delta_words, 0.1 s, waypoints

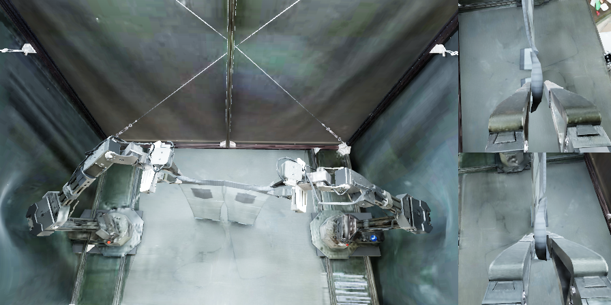R 143 794 272, -75 65 9, 13 0 99, 11. L -138 794 308, 71 70 -8, -12 0 -99, 12. Camera 1247, 2 89 45, 100 -2 0

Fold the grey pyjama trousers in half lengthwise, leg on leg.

R right 1 down 2 away 12 tipleft 1 close 11 L right 2 away 12 tipaway 0 close 12
